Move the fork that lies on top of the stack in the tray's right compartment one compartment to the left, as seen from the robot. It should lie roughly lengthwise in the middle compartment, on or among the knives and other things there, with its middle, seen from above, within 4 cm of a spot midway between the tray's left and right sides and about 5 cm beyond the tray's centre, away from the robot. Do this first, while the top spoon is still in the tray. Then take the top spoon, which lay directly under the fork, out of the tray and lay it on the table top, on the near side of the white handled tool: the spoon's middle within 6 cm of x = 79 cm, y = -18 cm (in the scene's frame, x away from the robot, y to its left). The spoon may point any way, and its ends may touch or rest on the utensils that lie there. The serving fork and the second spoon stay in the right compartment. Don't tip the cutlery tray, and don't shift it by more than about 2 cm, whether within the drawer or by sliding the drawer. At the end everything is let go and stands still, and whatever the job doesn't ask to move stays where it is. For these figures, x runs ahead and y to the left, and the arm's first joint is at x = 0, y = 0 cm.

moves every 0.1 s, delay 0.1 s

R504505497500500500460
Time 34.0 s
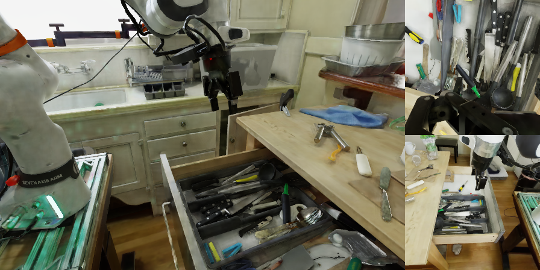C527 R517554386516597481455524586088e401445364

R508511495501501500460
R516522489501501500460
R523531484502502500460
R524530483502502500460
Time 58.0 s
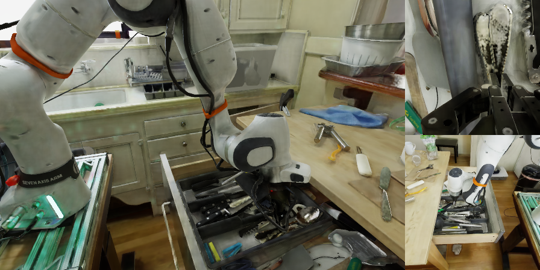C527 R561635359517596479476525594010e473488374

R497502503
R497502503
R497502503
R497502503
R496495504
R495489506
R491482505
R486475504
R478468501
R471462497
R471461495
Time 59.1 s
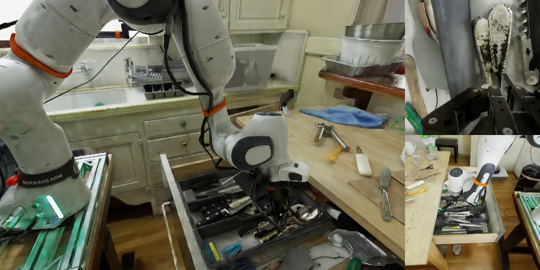C527 R558633359516596479476524594010e472486374

R473462494
R480469497
R485475500
R490479502500497499490
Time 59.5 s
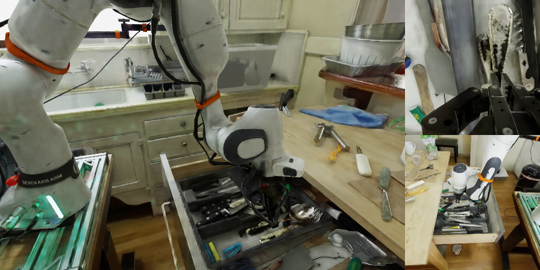C527 R553628357515597479477524594010e469480373

R493482502500497499490
R494483502499497499490
R495482501499497499490
R496483501
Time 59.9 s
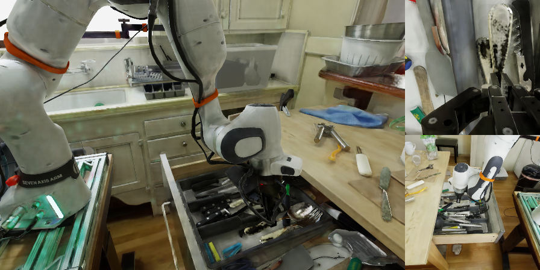C527 R552627357516596479476524594010e467478373

R497487502
R498492501
R498498500
R500502499
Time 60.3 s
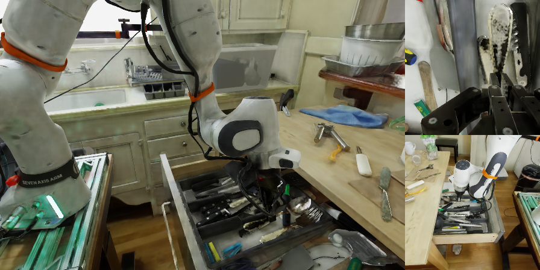C527 R551623358517596479475524594010e465476373

R501503499
R502503499
R503503500
R503503500
R503503500
R503503500
R503503500
R503503500
R503502500
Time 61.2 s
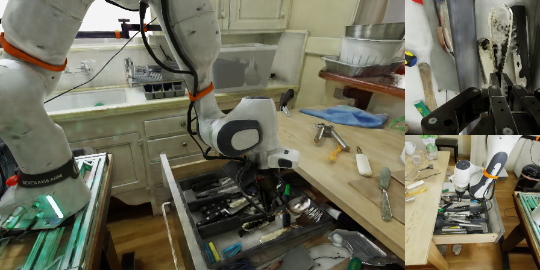C527 R550623358517596479475524594010e465475373

R503502500
R502501500
hold
hold
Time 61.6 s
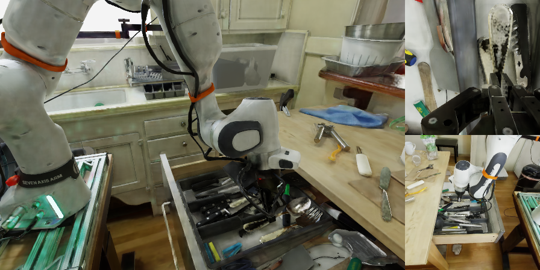C527 R551624358517596479475525594010e465476373

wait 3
R491493498501505500490
R481486496501511500490
R469474494502518500490
R457462494503524500490
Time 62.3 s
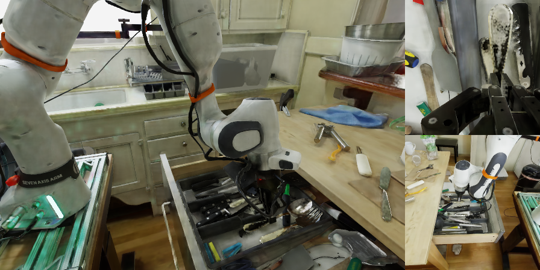C527 R550623356517596478481525595010e463474374

R458448498504527500490
R461438502505528500490
R473432506505529500490
R482431509505529500490
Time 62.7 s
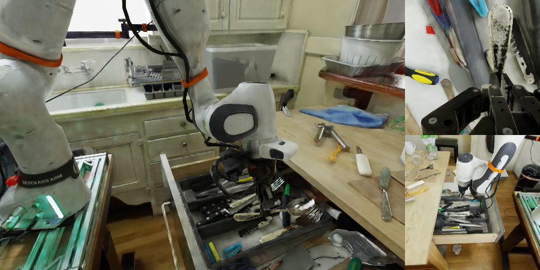C527 R544609354512596476506523597010e455466374

R491433511505529500490
R498437512505529500490
R509442513505529500490
R518446514505529500490
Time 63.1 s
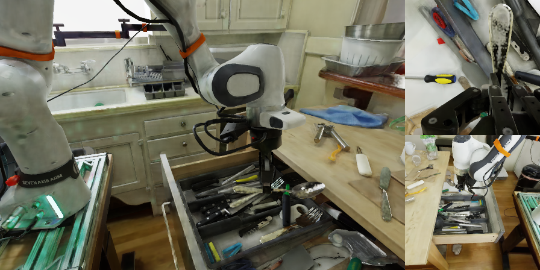C527 R545590357507597477532520593010e446458373

R526456515505528500490
R532466516504527500490
R528478514503522501490
R533489515502521501490
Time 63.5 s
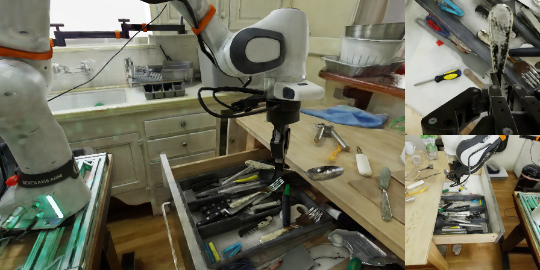C527 R553577360503598480555515582010e445458374

R538497516502522501490
R536501514502519501490
R540504515502520501490
R543506516502521502490
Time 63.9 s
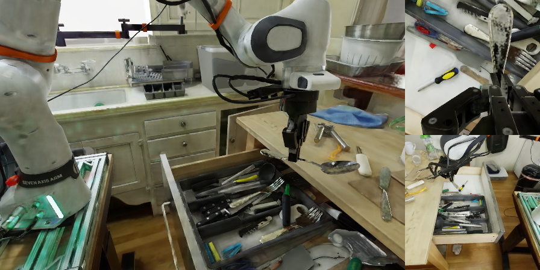C527 R563575364500598481569513572010e452463377

R539506513502519502490
R543506513503520501490
R545507514503522501490
R540506513503519501490
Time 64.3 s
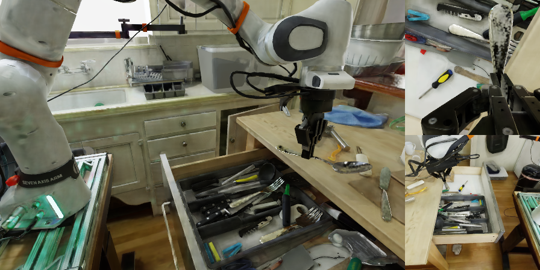C527 R573576368497598483581512558010e461472379

R543507514503520501490
R545509516504521501490
R537509513504518501490
R534514511503513501490
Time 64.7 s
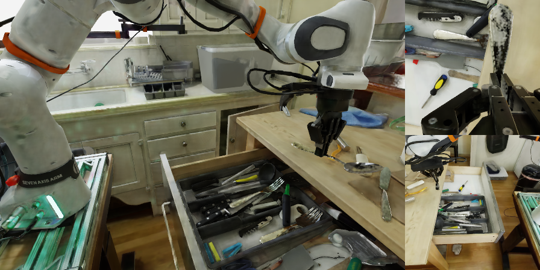C527 R584576371495599485590511542010e469484380

R530518510503510501490
R523515508503507501490
R517517507503505500490
R512517505503504500490
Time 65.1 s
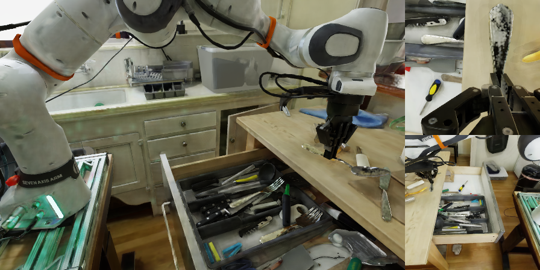C527 R591581373494599485592511537010e475495379

R508517505503503501490
R505513504503503501490
R504511503504503501490
R502510503504503501490
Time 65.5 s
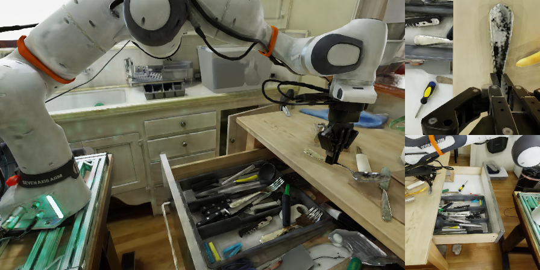C527 R593585373494599485592511537010e477500379

R501510503504503501490
R501508503504503501490
R501508503504503501490
R501509503503503500490
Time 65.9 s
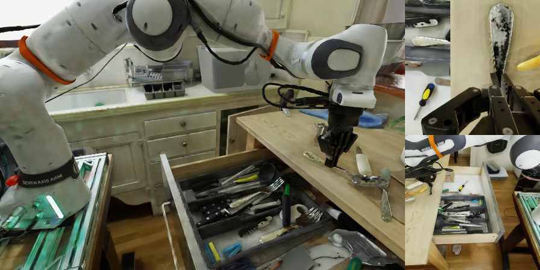C527 R593588373493599485592512537010e478501379

R501508503503503500490
R501506503503503500490
R502504503504503500490
R502502503504503500514
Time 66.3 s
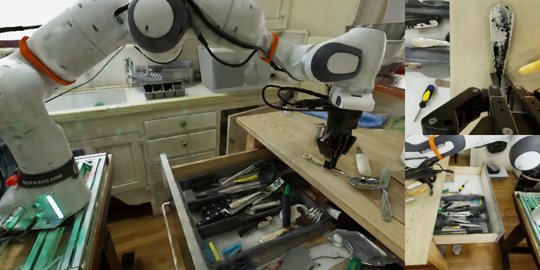C527 R592589373493599485592512536010e478502379

R503501503504503499511
R502501503503503500511
R502502502503502500500
R501502501
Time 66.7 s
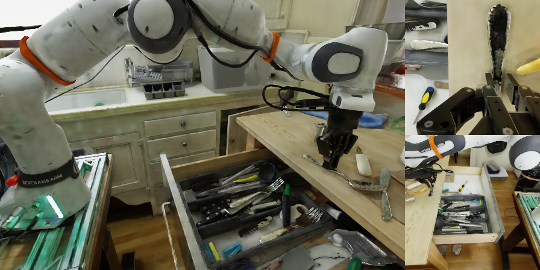C527 R593589374493599487593511535021e479502378

R500502501
hold
hold
R498499501
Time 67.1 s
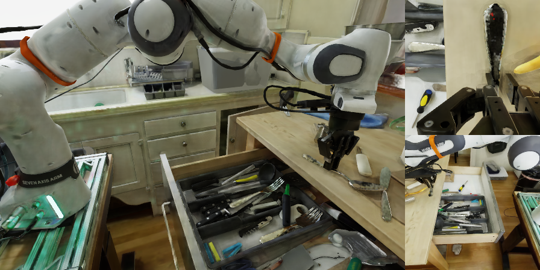C527 R594590374493599489593510535021e479503377

R498499500
R498499499
hold
hold
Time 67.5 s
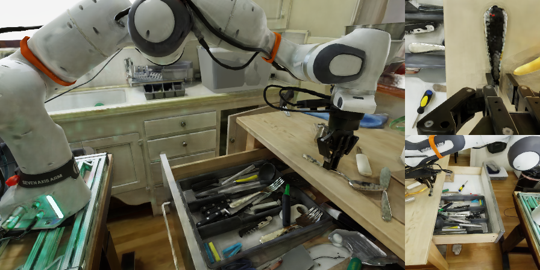C527 R593590374493599489593511535021e479503377

hold
R499490500
R499481501
R497468501
R494458501
R488450500
R483447499
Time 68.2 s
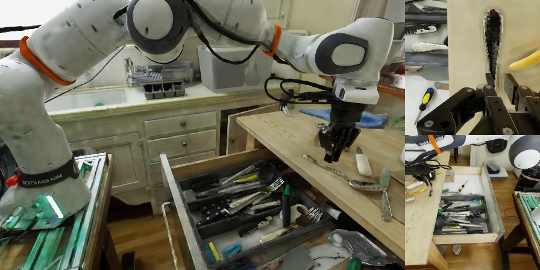C527 R594581375493599490593510535021e478500377

R479452498498500500540
R476459498498500501540
R476470497498500501540
R477479496498500502540
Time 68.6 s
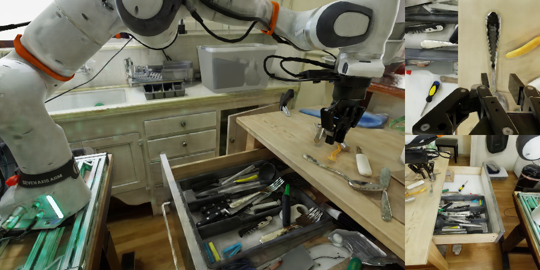C527 R591568376494599490593509535041e475493378

R481488495498500502540
R484494495498500502539
R487498495498500501530
R489499495498500501521
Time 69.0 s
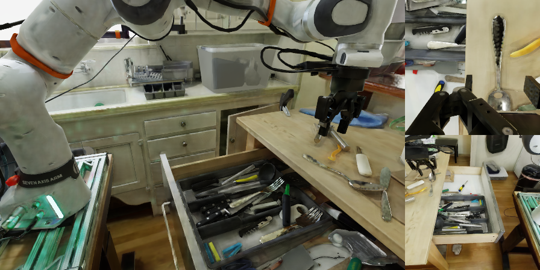C527 R589565376493599490593510535076e473489378

R490498495497500500512
R491497495
R492498497
R494501498
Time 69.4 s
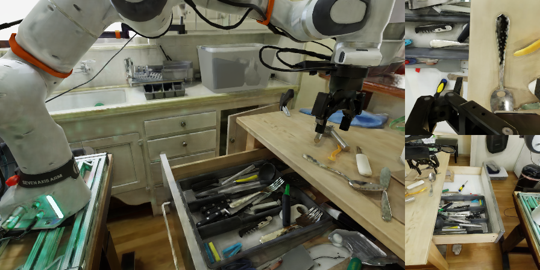C527 R588563376494599488593510535088e472487378

R495505497
R498507497
R500506497
R501504499
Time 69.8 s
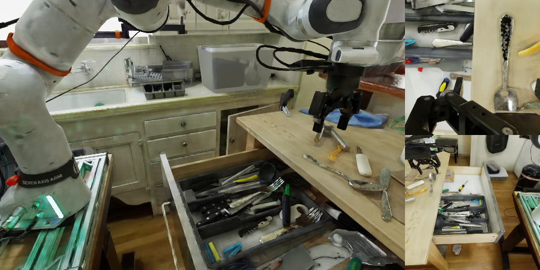C527 R586564375493599488593511534088e470485379

R502501500
R503499501
R503499501
R502499501
R502499501
R502499501
R502499501
R502499500
hold
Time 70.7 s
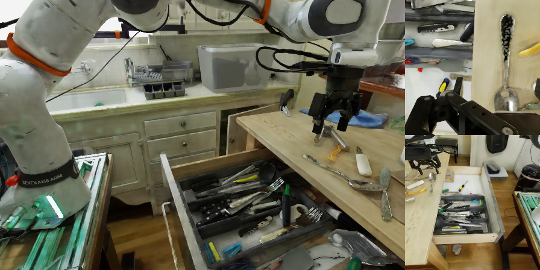C527 R586564375493599488593510534088e470485379

hold
hold
hold
hold
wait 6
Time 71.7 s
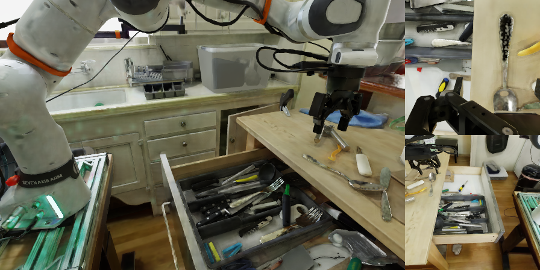C527 R586565375494599488593510534088e471485379

hold
hold
hold
hold
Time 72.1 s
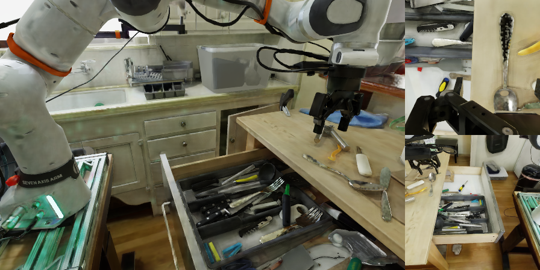C527 R586564375493599488593511534088e471485379

done
